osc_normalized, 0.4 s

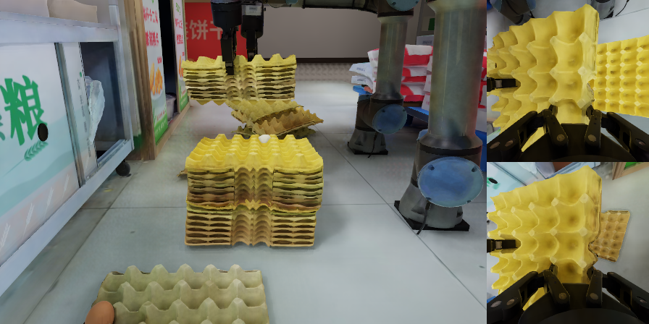R 486 -13 364, -2 42 -91, -3 -91 -42, 67. L 536 182 379, -3 -26 -96, 0 97 -26, 66. Camera 443 1166 453, 6 -94 -33, -100 -6 0

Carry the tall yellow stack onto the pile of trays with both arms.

[-0.087, 0.627, -0.117, 0.013, 0.005, 0.018, 0.39, -0.106, 0.632, -0.107, 0.007, -0.003, 0.019, 0.41]
